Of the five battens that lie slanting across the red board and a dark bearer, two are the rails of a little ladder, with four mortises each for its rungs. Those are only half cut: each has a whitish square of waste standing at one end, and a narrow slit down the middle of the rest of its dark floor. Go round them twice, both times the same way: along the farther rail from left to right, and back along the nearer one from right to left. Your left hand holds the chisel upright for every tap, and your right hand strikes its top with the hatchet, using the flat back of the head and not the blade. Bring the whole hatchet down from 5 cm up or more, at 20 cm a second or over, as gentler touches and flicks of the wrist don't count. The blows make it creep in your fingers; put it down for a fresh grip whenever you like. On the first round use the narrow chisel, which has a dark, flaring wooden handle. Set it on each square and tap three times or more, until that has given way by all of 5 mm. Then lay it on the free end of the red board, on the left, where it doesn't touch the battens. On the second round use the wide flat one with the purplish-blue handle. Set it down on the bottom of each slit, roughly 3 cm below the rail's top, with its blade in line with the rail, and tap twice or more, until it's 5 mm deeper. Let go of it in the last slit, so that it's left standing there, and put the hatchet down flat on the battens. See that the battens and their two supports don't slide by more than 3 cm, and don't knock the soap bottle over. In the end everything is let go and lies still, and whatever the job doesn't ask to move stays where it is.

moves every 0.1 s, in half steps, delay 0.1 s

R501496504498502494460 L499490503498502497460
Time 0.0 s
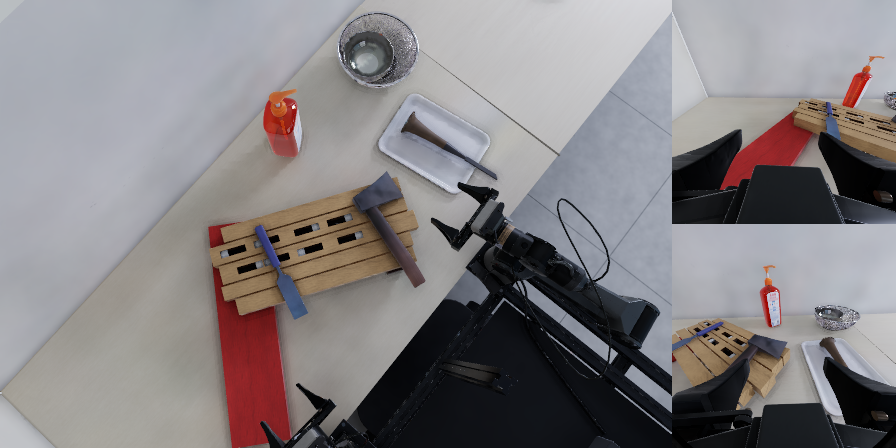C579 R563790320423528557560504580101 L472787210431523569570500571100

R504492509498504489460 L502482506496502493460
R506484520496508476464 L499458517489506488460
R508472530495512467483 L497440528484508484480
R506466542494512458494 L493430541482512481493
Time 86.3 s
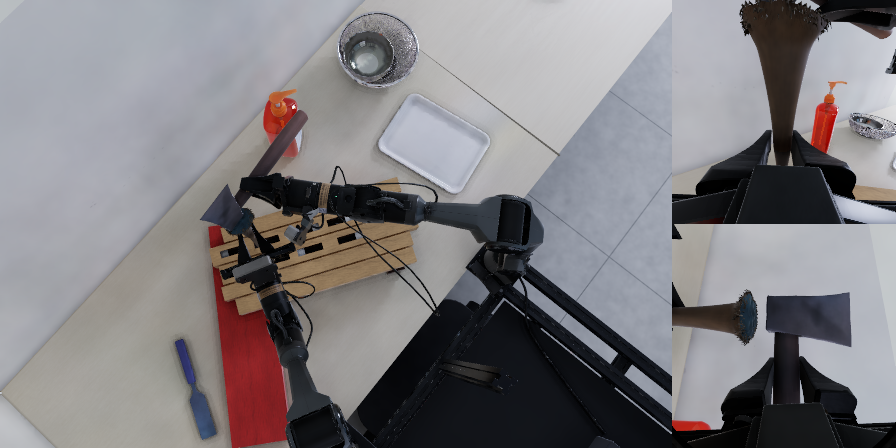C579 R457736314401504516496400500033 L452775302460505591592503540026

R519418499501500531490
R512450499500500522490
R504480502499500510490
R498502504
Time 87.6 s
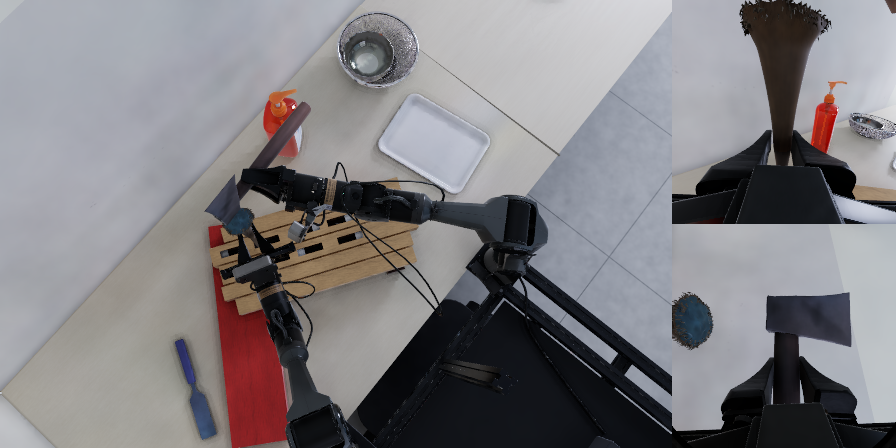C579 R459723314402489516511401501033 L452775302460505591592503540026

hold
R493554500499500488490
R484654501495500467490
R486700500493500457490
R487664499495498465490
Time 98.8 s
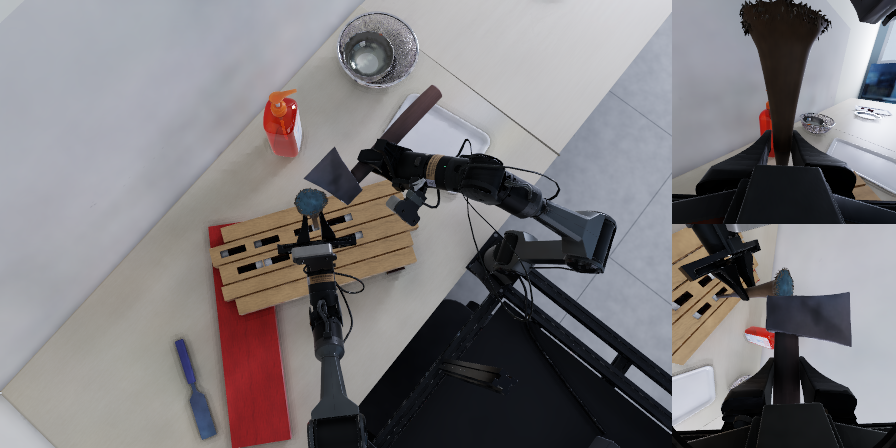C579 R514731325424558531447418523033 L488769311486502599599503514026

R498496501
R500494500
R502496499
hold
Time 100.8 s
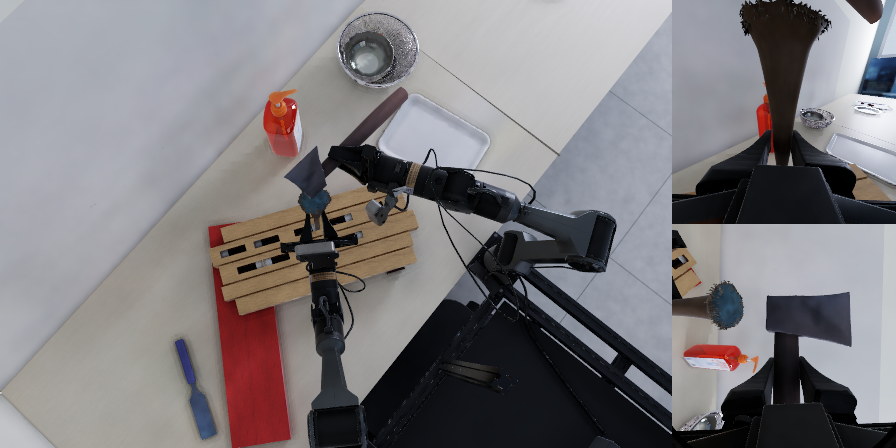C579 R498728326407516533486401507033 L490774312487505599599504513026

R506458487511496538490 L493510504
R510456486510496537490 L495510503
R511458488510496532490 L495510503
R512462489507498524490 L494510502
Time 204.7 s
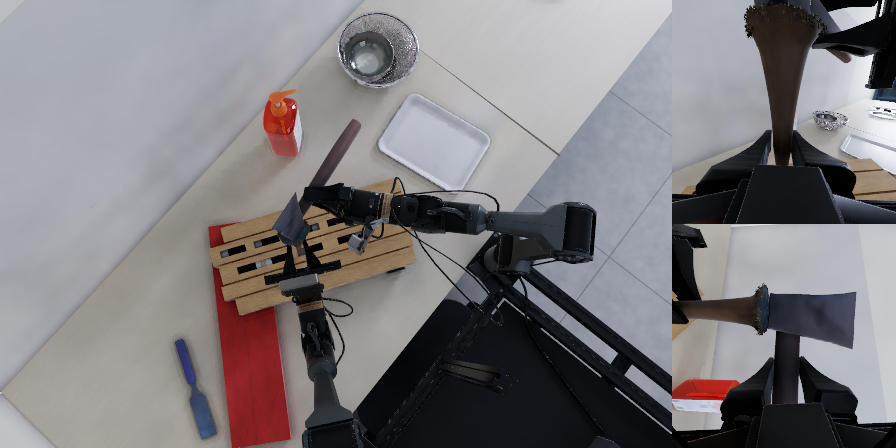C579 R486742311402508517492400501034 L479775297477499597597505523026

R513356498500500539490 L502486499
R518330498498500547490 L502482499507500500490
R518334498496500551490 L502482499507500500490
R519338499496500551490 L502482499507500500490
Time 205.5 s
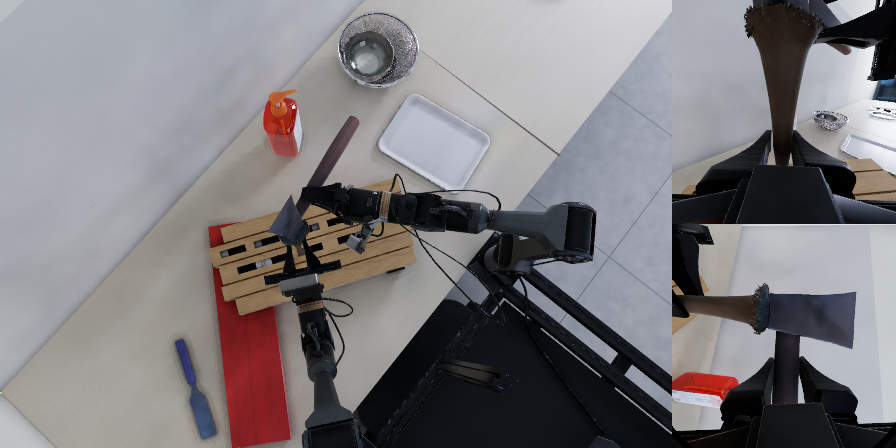C579 R486741310402512517487401496034 L479775297477499597597504523026

R519346499491500552490 L502484499506500501490
R519350499491500552490 L502486499
R519358499493500550490 L502492499
R522348497496500548490 L501488497503500501490
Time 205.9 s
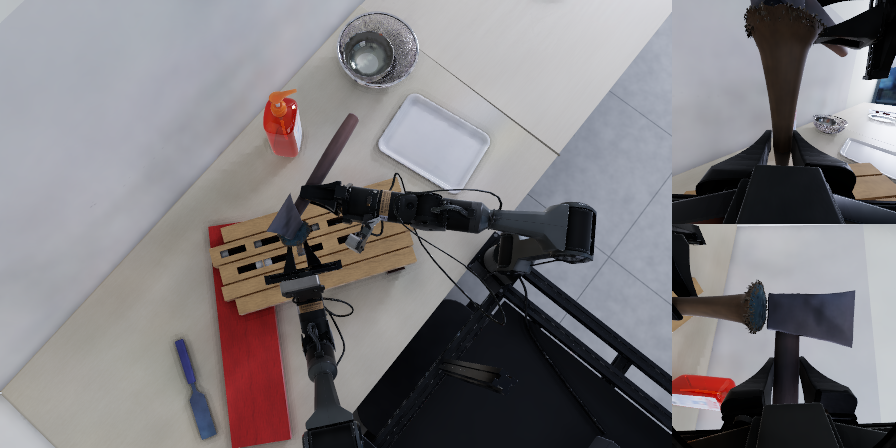C579 R485736310402509517490401498034 L480772297478495597597504523026

R521342498500500546490 L501480494506500501490
R518362498501500540490 L498480494
R518388498500500532490 L501470490508500502490
R516410499498500526490 L502462484508500502490
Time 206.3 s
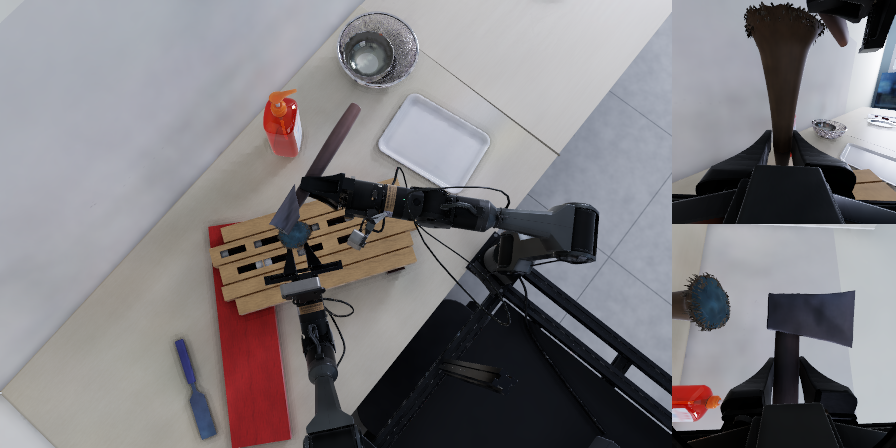C579 R486721310401497517502400497034 L480768296478491597597504523026

R512434499497500517490 L501462483508500502490
R509448499496500512490 L502466482507500503490
R509454499498500511490 L499484488
R507456500498500511490 L500498493
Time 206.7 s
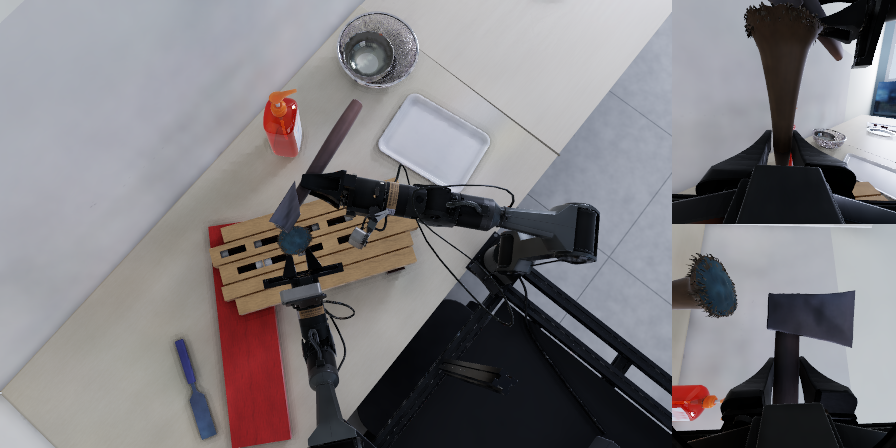C579 R486718310401500517500400499034 L480760294478484596597504523026

R507456500498500511490 L499508498
R507456500498500511490 L499512498
R506456498498500511490 L497514499
R506456498498500511490 L497514499
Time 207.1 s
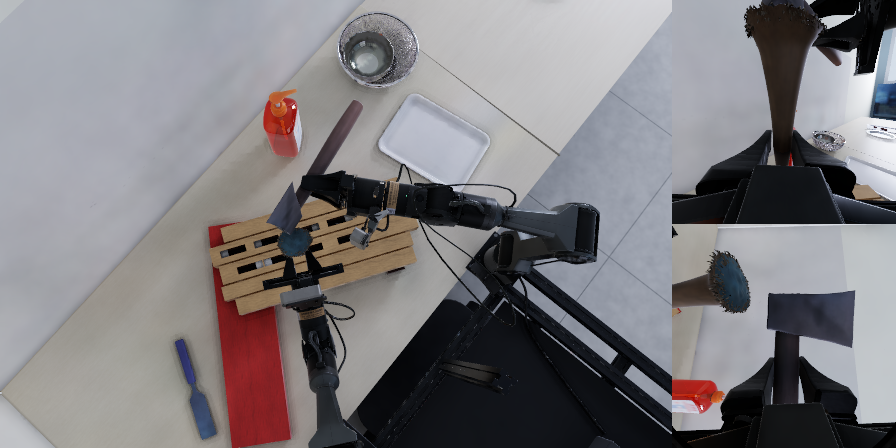C579 R486720310402507516493400500034 L480759293478483596597504523026

R506456498498500511490 L497514499
R504456499498502511490 L497514499
R504456499498502511490 L486512497496496498490
R503456498498500511490 L475508495496494498490
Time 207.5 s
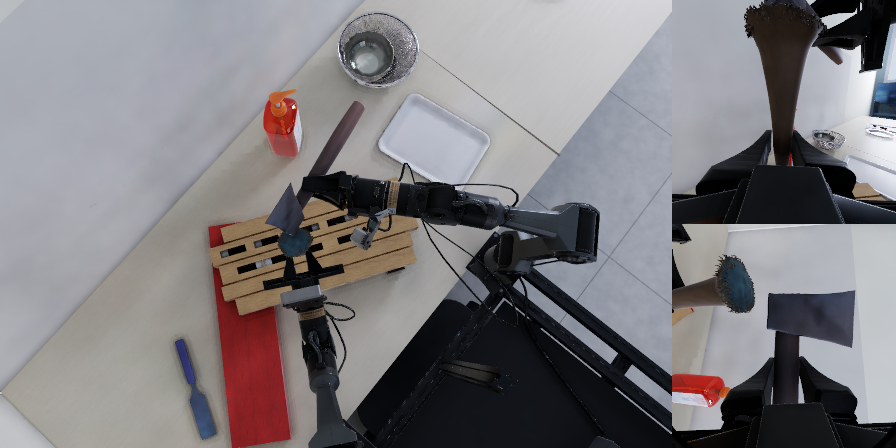C579 R487721310402513517487401501034 L480760293478484596597504523026

R502460496498498511490 L451506487496488498490
R501466494498498508490 L429504480494482499490
R502484496496500505490 L418504475494480499490
R503496498497500502490 L421504476496480498490
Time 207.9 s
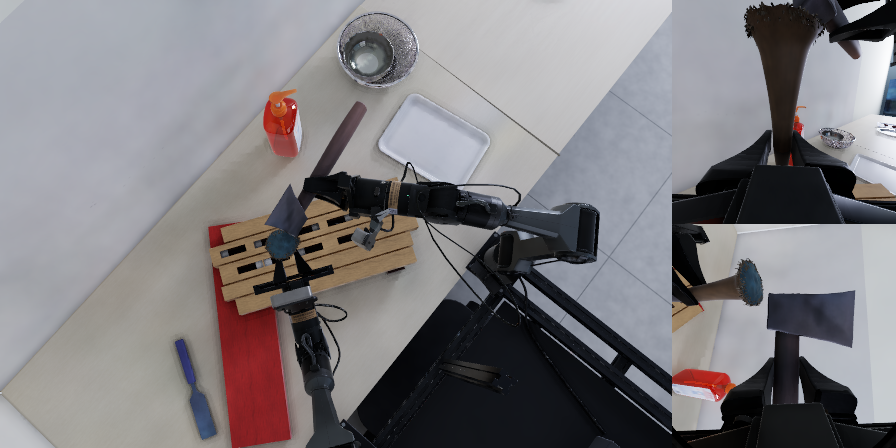C579 R488722309403519516481402502034 L473761291471486595595505529026

R501492497496500505490 L444502482496486498490
R501498497496500505490 L461506488496490498490
R501500497497500507490 L471508493498494497490
R501500497497500507490 L476510497498494497490
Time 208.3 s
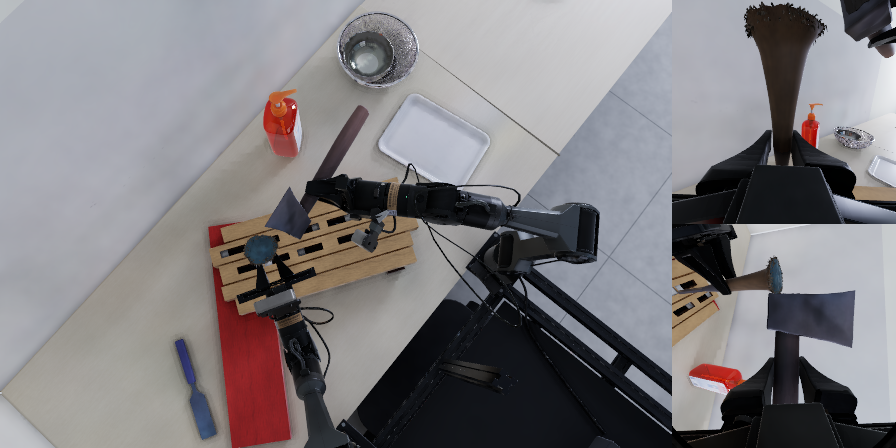C579 R489728309405528517473404504034 L464762288464489593593505537026

R501496497497500507490 L477510498498496497490
R499484498498500511490 L483512499
R499476498499500513490 L485516503496498498490
R499472498498498516490 L490520507
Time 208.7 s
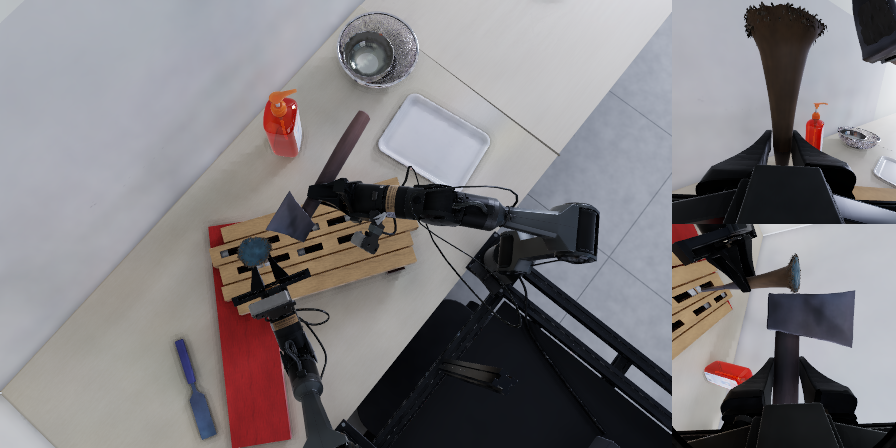C579 R490734309408534516466406505034 L461762287462490592592505538026

R499474498498498516490 L492526510495498496490
R499476498500500514490 L492528510495498496490
R498472501498500516490 L491522508
R497466502499502517490 L493518507
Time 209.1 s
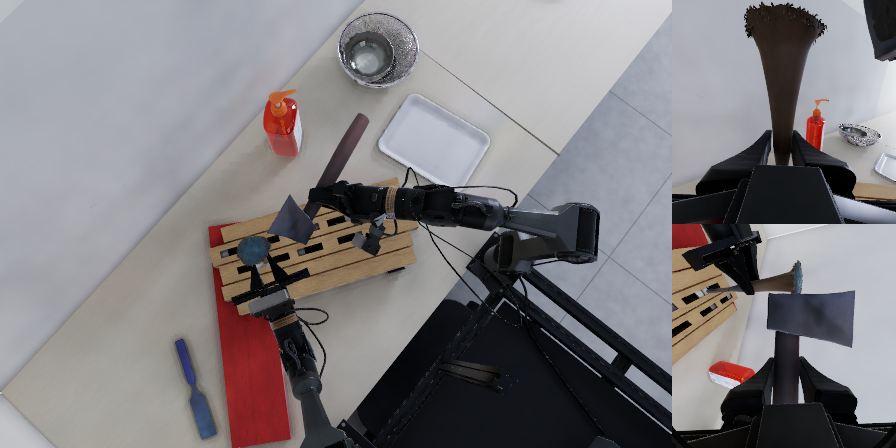C579 R491736308408537515463407505034 L461765287462492592592505538026

R496460501501500519490 L493514507496498498490
R496458501499500520490 L494510506
R496458501499500520490 L493508504
R496458501499500520490 L492506506
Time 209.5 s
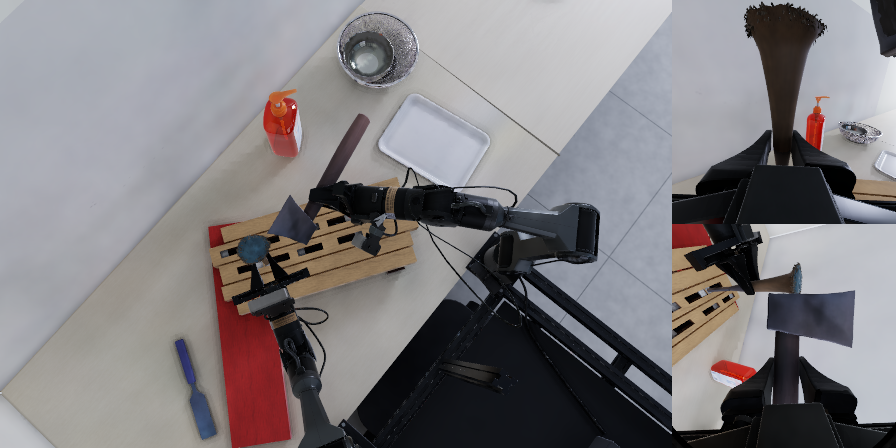C579 R491737308409538515463407505034 L461766288462494592592505538026

R496460501499502520490 L493504504
R494464502499502517490 L493504504
R494472502499502513490 L493504504
R497484502502500506490 L495502503
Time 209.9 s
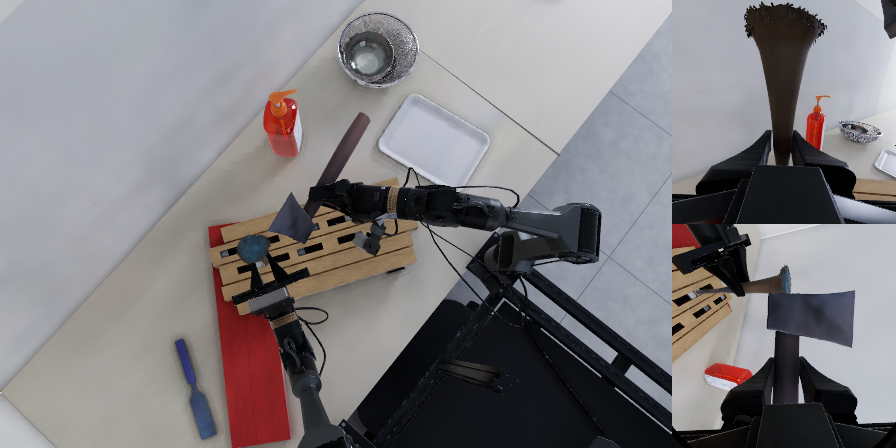C579 R490733308407532515469405506034 L460767288462494592592505538026

R498492501 L497500502
R500496500
R500496500
R500496500
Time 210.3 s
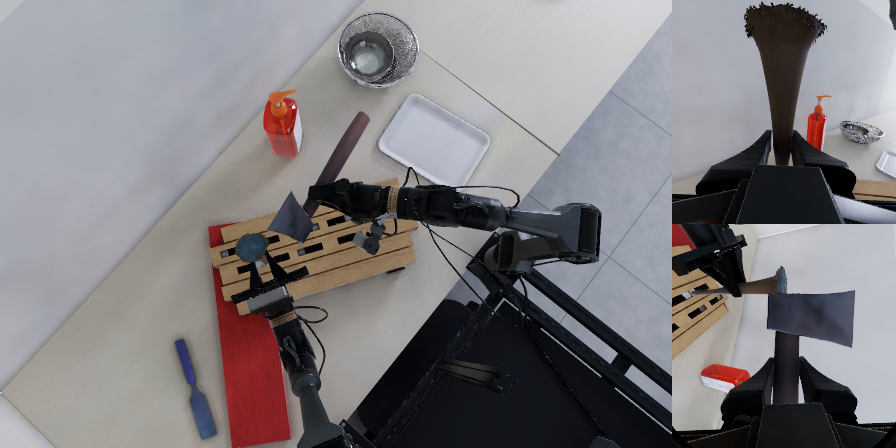C579 R490732308406531516470405506034 L460767288461494592592505539026

R500496500
hold
hold
hold
hold
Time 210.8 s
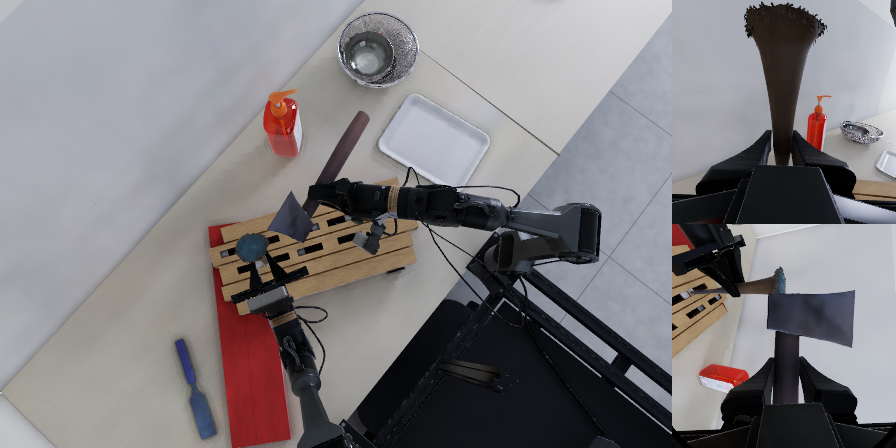C579 R490732308406530516470405505034 L460767288461494592592505539026

hold
R490496499501500504490 L500502500
R480492499501498509490 L500504500502500499490
R458480495502496518490 L499510503
R437474492505496526490 L499512503503500498490
R425472488504494531490 L498514504
R425472485504494531490 L498514504503502498490
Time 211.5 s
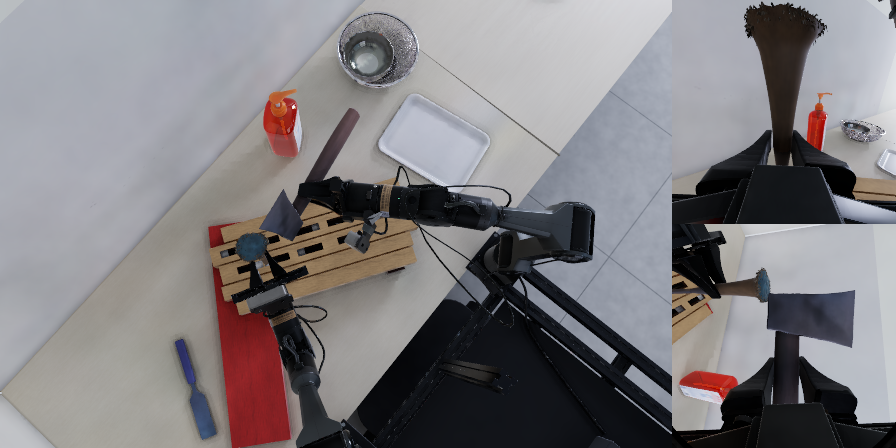C579 R484728308403520515480402503034 L459770289461495592592505539026

R439476485502494525490 L499512503
R452478486501496523490 L501508504501502497490
R462480487502496521490 L501506502
R467480486502496521490 L501504502
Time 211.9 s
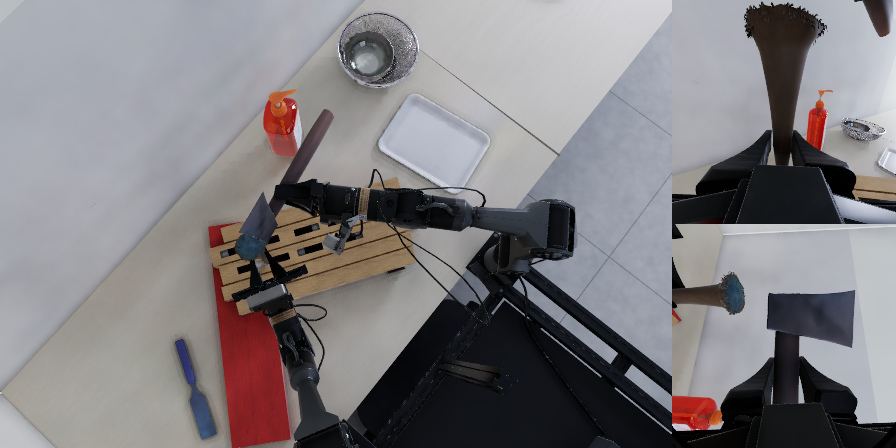C579 R474725307401507513493400500034 L459772290461496592592503539026

R472482487502496518490 L501504502
R478486488500496514490 L501502502
R483488490501498512490
R484488491499498510490 L501496502
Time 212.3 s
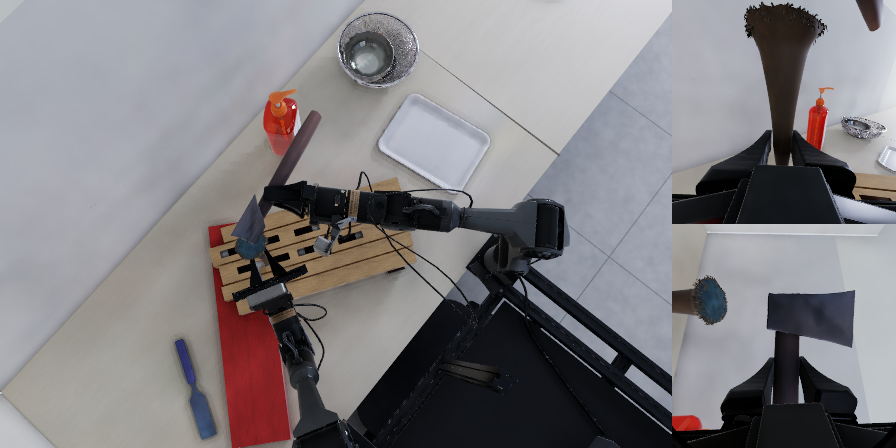C579 R469723306401498511502400499034 L459774290461497592592503539026

R483488490501498512490 L501500502502502499490
R483488490499496513490 L502502503
R487490492499498510490
R493492493497498507490
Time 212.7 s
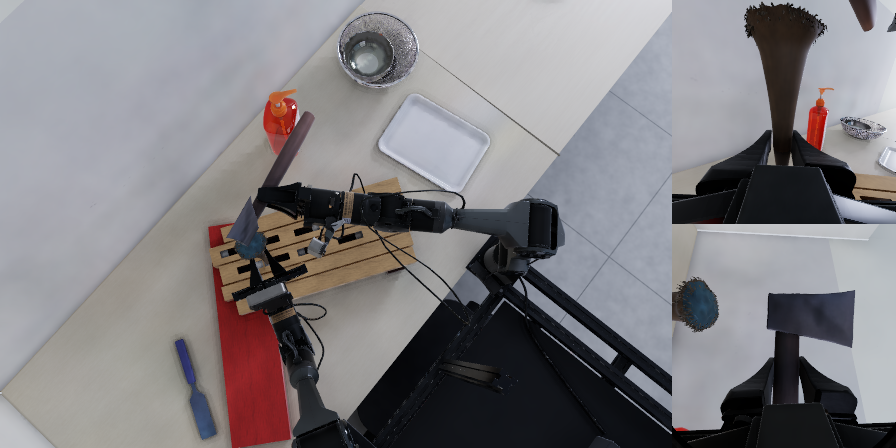C579 R467722305401493511506400498034 L459774290461497592592503539026

R497494492
R500494493
R499494496
R499496496
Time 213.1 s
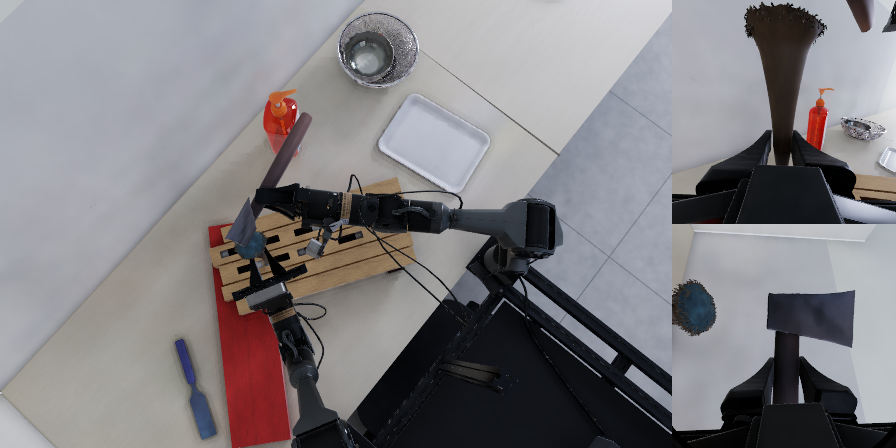C579 R466722304401492510508400498034 L459774290461496592592503539026

R499496496
hold
hold
hold
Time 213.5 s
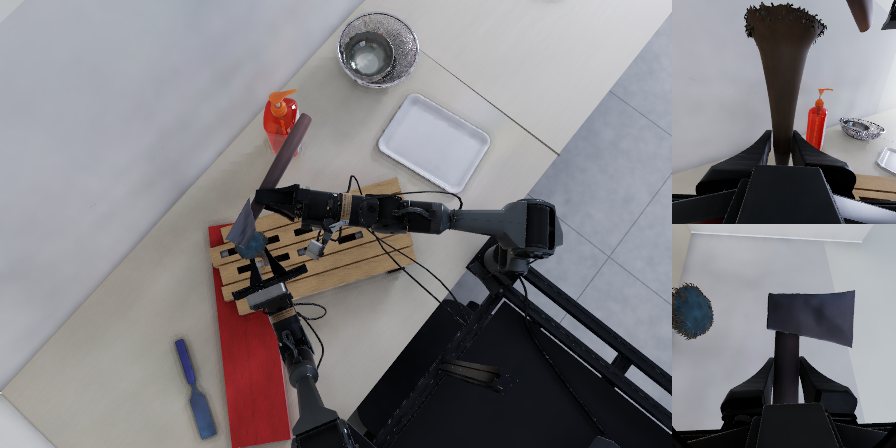C579 R466721304401491510509400499034 L459774290461496592592503539026

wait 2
R488558501499500488490
R477662498498498465490
R478712496498498453490
R482682495498498458490
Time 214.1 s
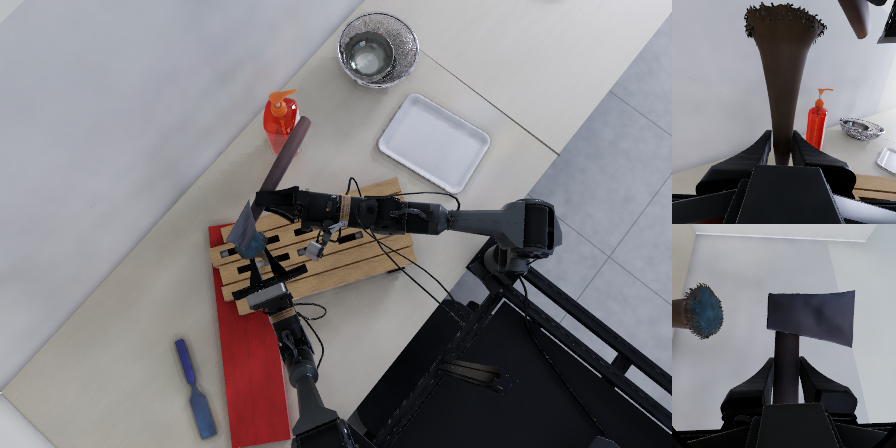C579 R465729304401495510505400499034 L459774290461496592592502539026

R491620497500498471490
R499552498503498486490 L500496500
R501548497507498486490 L500494500
R501548497506498484490 L500494500
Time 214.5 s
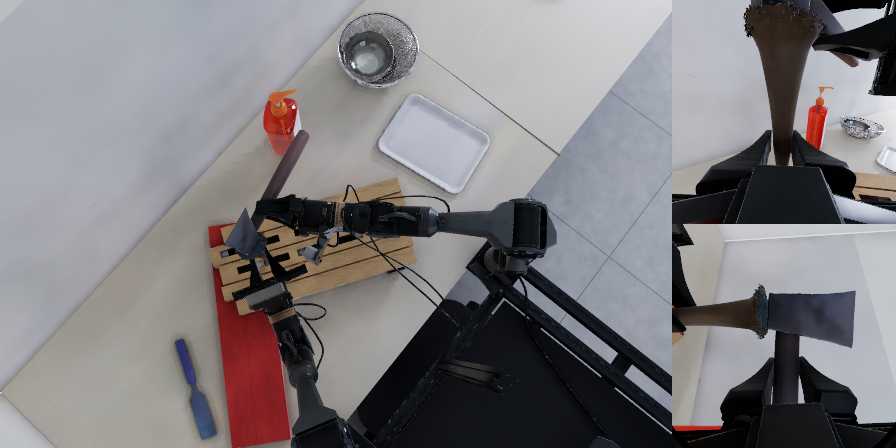C579 R464742304401504509496400503034 L459775290461497592592502539026

R501550497503500483490 L500494500
R501548497503500483490 L500494500
R499546498504500485490 L499494498
R499542498503500486490 L499494498
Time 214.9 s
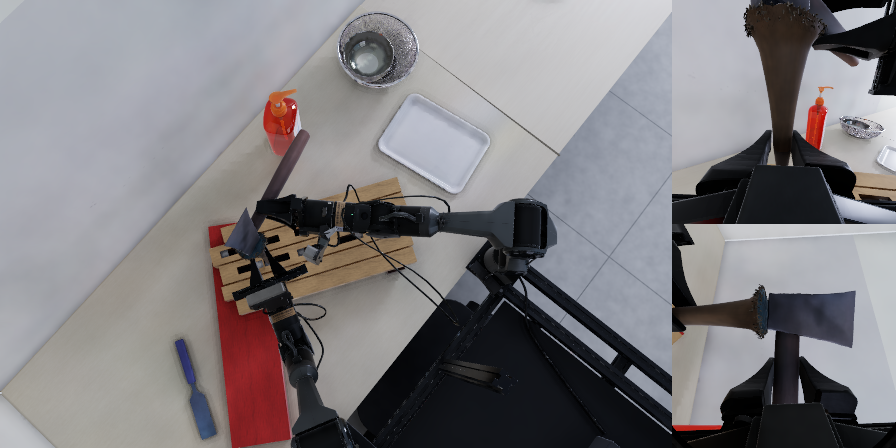C579 R464742304401504510496400502034 L459775290462497592592502538026

R499540498503500486490 L499494498
R498540497504498488490 L500496500
R498538497504498488490 L500496500
R496536498502500489490 L499496498
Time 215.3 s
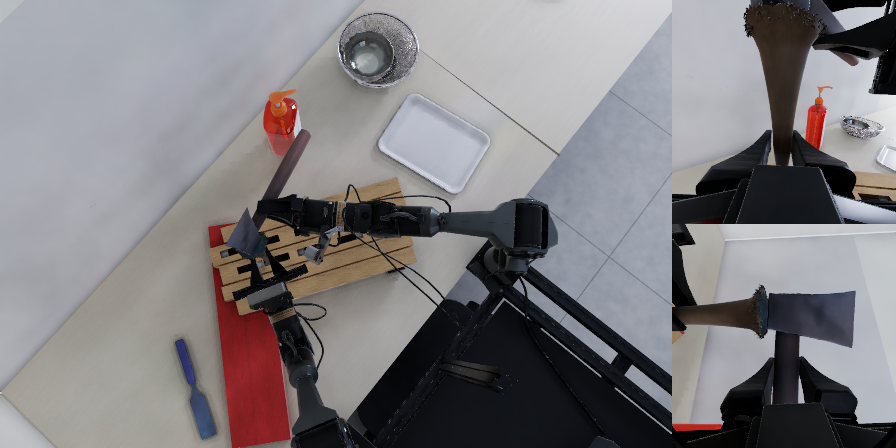C579 R464742304401504510496400502034 L459775290462497592592503538026

R496534498502500489490 L497496499
R496532498502500489490 L497496499
R496530498502498489490
R496528498503498491490
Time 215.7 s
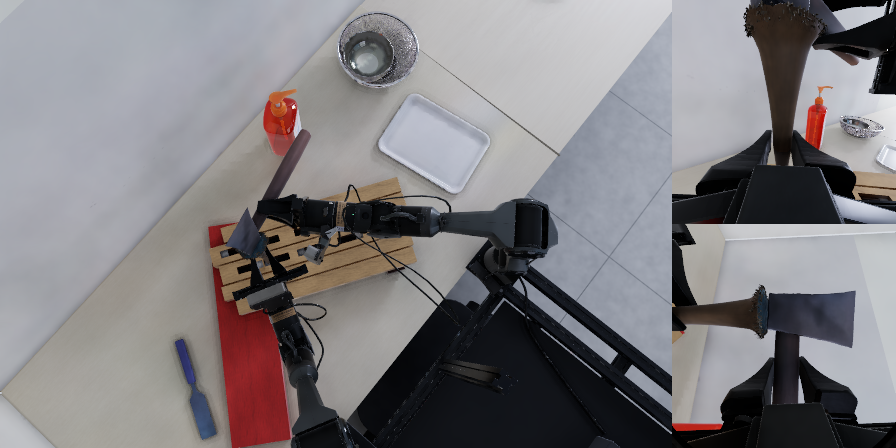C579 R465742304401504510496400502034 L459775290462497592592503538026

R497526499502500492490
R497524499502500492490 L500496500
R497522499503500493490
R499522498501500494490
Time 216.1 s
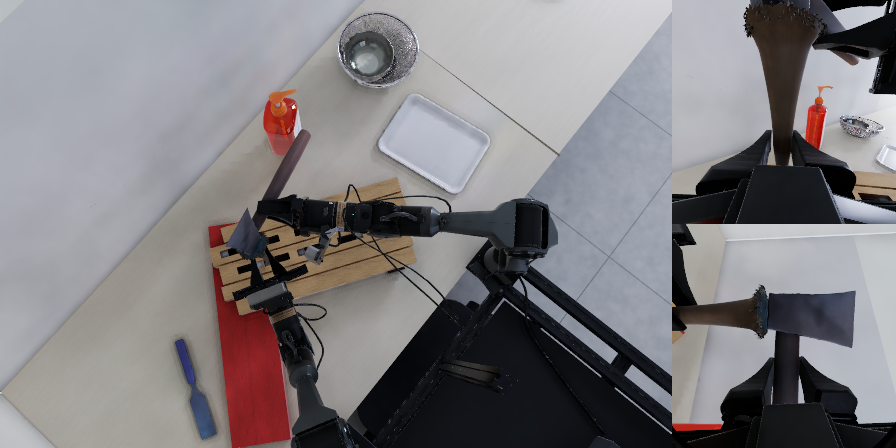C579 R465742304401504509496400502034 L459775290462498592592503538026

R499520498501500494490
R499520498501500494490
R499518498501500494490
R499518498
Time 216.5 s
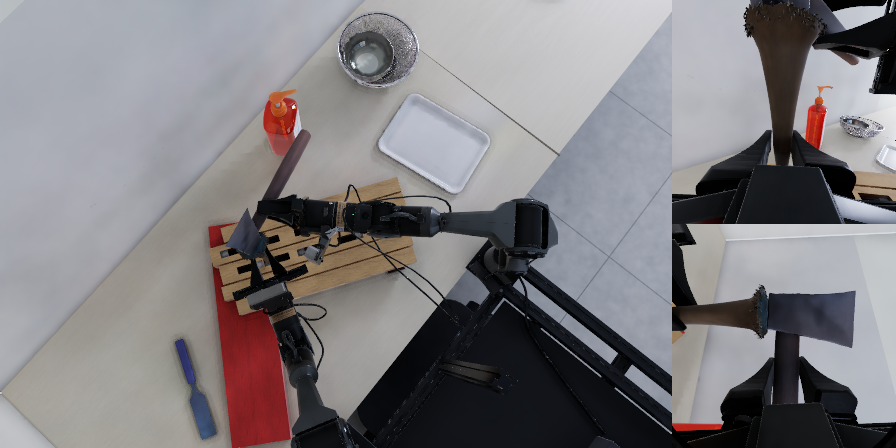C579 R465742304401504510496400502034 L459775290462498592592503538026

R499518498
R499516498
R499516498
R497516499
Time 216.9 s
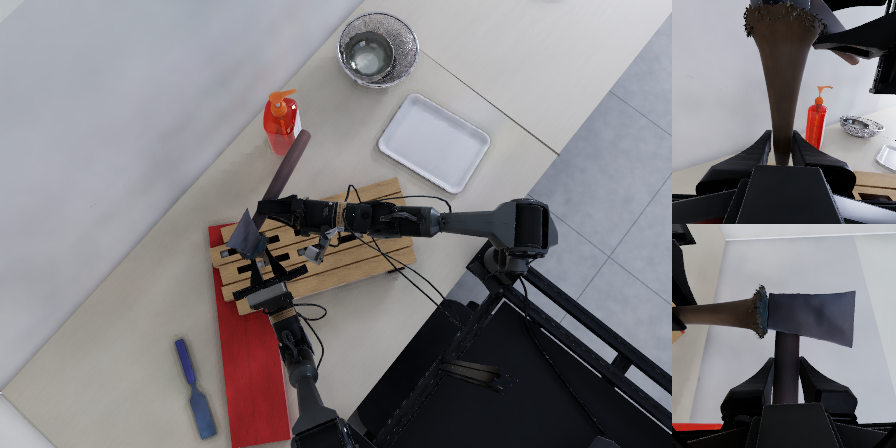C579 R465742304401504510496400501034 L459775290462498592592503538026

R499516498
R499516498
R497514499
R497514499
R499514498
R499514498
R500514500
R500514500
R500486500501500502490 L500506500
R498456501501500509490 L500512500
R503430501502500513490 L500510500
R504408502502500518490 L498510501
R506394501501500523490 L498510501
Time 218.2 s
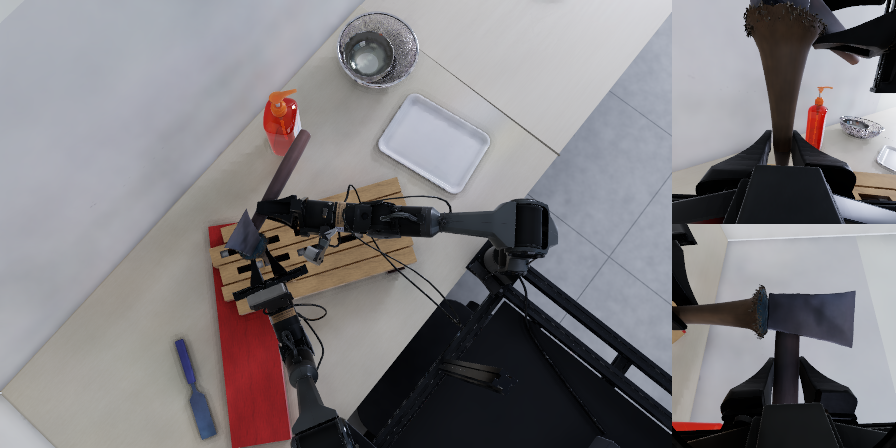C579 R464742303401506509494400501034 L459775290462497592592503538026

R508382502500500529490 L500510500
R509382503500500532490 L501510502
R512374504497500536490 L501510502
R514366503497500538490 L501508502
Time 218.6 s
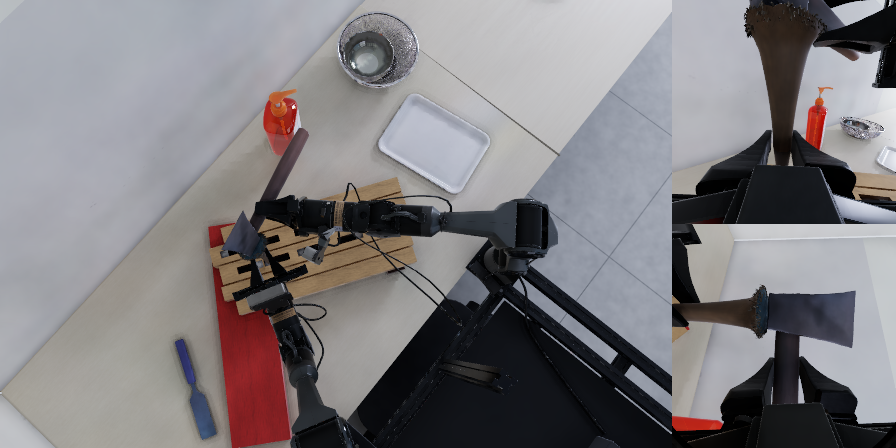C579 R464741303401509509490400497034 L459775290462496592592502539026

R517362503495500539490 L501508502
R517358503493500541490 L501508502
R519352504493500543490 L501508502
R519354504491500544490 L500506500
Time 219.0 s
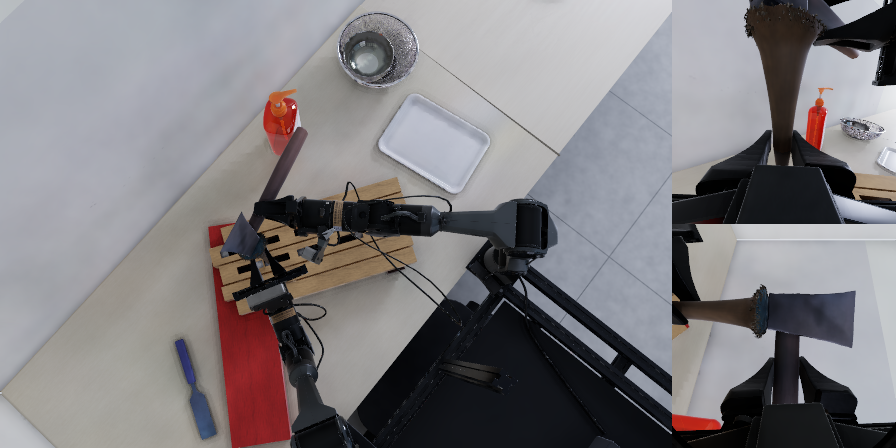C579 R464741303401510509489401496034 L459775290461496592592502539026

R519356504491500544490 L500506500
R519356504490502546490 L500506500
R519356504490502546490 L501506502
R519356504491500544490 L501506502
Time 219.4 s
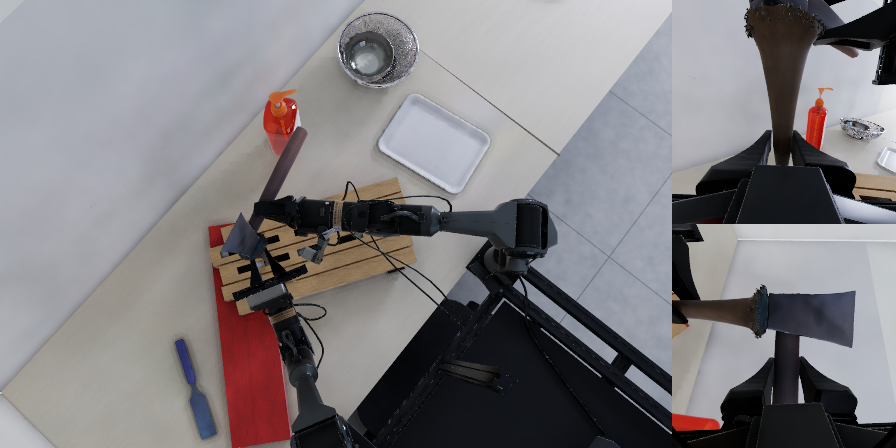C579 R464741303401510509489401495034 L459775290461496592592502539026

R519356504490500546490 L501506502
R519356504490500546490 L500506500
R521356505490500546490 L500504500
R522356504491500544490 L500504500
